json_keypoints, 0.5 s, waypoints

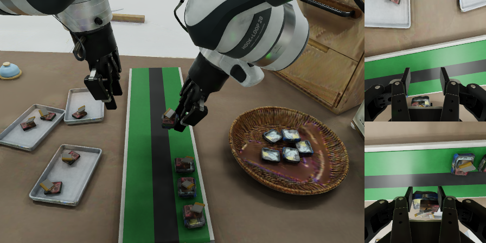R 485 -28 103, -3 41 -91, -100 -6 1, 42. L 504 116 146, 0 -15 -99, 100 -10 2, 48. Camera 6 -17 516, 75 -3 -66, -1 -100 3
{"right": {"points": [488.3, -77.3, 212.3, 515.4, -25.9, 102.9, 453.7, -29.4, 103.4]}, "left": {"points": [503.9, 133.8, 264.8, 537.8, 112.8, 146.6, 470.4, 119.3, 145.5]}}

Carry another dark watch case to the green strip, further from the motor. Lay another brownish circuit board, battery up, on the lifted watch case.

{"right": {"points": [478.9, -104.0, 169.4, 484.6, -52.6, 60.5, 463.2, -54.6, 60.6]}, "left": {"points": [523.7, 209.9, 248.1, 555.0, 194.8, 128.3, 491.4, 218.4, 127.9]}}
